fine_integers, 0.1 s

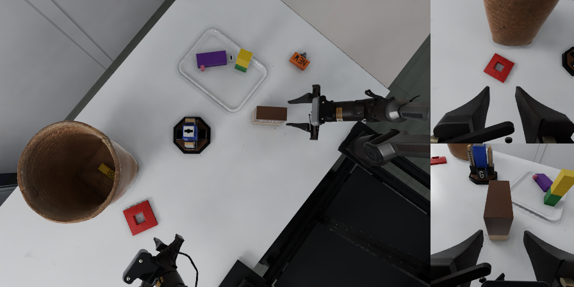R 249 -231 75, 67 47 -57, 58 -81 2, 65. L 323 324 173, 57 3 -82, 4 -100 -1, 42. Camera 335 44 938, 5 -6 -100, -77 -64 0
24921,-23120,7480,-24448,-8037,-12875,6542,32293,32354,17276,-29732,-614,-9365,4227

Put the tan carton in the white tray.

24578,-23151,7015,-24597,-8017,-12558,6552,32289,32374,17278,-29725,-619,-9369,4240
